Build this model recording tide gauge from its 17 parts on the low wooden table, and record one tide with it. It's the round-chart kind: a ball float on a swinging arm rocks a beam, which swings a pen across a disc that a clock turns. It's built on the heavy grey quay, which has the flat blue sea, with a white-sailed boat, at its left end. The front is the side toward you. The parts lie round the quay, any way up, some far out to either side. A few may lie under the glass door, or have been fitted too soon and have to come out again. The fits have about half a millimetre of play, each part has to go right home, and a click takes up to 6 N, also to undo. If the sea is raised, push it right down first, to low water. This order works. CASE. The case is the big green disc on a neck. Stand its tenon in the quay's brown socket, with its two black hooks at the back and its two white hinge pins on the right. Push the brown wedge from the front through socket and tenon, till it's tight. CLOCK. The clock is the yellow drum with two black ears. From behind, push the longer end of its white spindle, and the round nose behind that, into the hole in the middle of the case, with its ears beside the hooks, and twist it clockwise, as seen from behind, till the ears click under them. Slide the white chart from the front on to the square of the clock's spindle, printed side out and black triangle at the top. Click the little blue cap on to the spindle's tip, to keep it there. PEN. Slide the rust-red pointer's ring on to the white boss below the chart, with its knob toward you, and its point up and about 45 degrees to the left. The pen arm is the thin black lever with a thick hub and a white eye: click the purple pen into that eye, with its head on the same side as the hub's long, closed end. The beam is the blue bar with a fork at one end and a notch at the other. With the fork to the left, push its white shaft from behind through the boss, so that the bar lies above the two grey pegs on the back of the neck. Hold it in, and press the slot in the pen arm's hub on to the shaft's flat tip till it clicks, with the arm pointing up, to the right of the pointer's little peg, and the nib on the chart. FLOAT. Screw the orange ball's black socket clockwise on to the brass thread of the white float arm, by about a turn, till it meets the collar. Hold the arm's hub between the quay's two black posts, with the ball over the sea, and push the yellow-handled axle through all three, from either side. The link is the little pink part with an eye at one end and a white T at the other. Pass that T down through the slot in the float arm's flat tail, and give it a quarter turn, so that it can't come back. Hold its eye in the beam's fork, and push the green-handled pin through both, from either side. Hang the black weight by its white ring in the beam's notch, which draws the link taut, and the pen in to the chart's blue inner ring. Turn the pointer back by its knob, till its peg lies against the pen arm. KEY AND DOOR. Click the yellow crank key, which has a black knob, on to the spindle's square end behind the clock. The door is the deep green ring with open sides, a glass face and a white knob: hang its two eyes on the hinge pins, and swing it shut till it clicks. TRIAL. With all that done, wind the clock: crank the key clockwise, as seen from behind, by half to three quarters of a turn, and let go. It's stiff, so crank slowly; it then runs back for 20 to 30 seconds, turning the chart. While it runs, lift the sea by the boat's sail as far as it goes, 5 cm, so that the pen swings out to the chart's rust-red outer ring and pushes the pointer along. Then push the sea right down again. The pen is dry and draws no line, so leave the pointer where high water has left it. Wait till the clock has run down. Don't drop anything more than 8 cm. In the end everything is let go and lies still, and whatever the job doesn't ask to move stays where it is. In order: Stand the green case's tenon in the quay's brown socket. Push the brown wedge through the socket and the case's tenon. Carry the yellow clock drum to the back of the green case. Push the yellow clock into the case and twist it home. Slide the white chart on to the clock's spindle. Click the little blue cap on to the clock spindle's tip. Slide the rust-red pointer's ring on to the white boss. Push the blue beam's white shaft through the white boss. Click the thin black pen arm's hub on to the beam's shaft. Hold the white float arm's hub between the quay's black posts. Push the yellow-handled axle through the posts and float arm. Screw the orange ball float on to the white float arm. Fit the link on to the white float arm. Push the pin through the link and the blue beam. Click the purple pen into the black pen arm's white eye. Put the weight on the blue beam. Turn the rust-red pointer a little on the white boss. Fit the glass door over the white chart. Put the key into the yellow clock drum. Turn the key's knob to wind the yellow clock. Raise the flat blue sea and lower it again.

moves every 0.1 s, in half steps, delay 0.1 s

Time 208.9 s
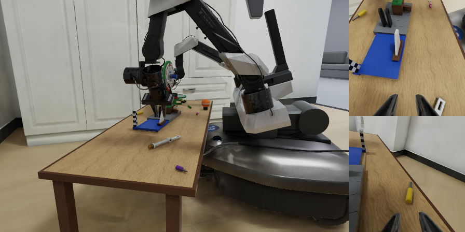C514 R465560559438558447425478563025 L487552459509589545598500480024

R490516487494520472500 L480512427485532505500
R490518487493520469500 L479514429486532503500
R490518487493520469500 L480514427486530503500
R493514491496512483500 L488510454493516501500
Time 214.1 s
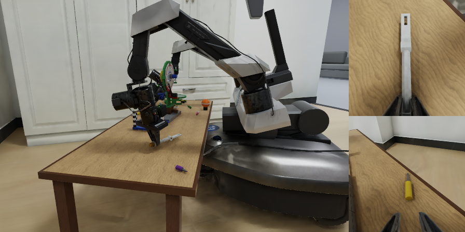C514 R463564557446571454436501576025 L485570434517597518573500432011

R497496503 L495480496
R497496503 L495480496
R497496503 L495486496
L498492495
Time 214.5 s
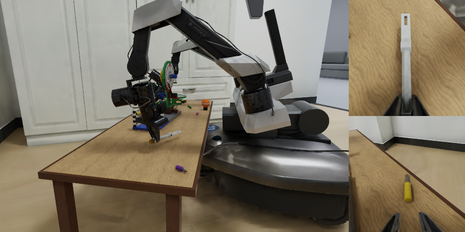C514 R462564557446571454436500576025 L485567434517597518573500432011

L498496495
L498496495
L498496495
L498496495
L497498497
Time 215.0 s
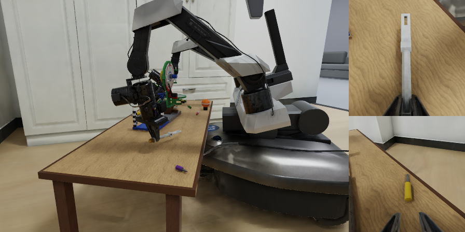C514 R462564557446571454435500576025 L485566434517597518573500432011

hold
hold
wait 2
R485510483
R473518472501500498500
